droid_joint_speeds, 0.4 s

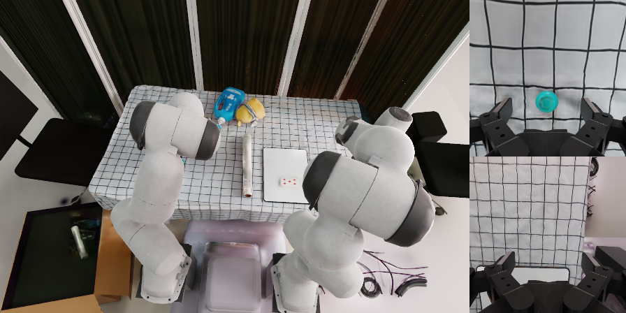R joints -50 -14 20 -148 6 135 7, 371 -463 210, 0 0 -100, -100 -5 0, 85. L joints -39 27 37 -141 -43 157 78, 456 291 15, -1 1 -100, -100 -5 1, 85. Camera -200 -8 1108, 54 3 -84, 9 -100 2

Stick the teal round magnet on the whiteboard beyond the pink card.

[0.00, 0.00, 0.00, 0.00, 0.00, 0.00, 0.00, 0.00, 0.00, 0.00, 0.00, 0.00, 0.00, 0.00, 0.00, 0.00]
